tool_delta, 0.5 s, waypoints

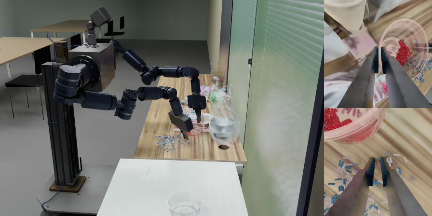R 141 833 1783, 28 94 19, 56 0 -83, 12. L 232 789 1925, 9 89 -44, -58 -32 -75, 5. Camera 854, 0 34 94, 100 0 0

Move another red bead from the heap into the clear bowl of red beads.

R496499505500499501501 L500500500500500500495
